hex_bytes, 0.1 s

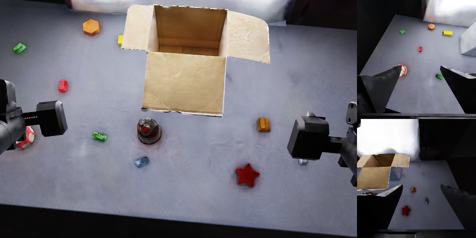R 262 461 182, 6 63 78, 100 2 -9, 85. L -311 570 239, -9 77 63, 99 1 13, 86. Camera 747, 0 93 37, 100 0 0

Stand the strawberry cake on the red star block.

8008008008008008000006F96DD8F487175D75C000
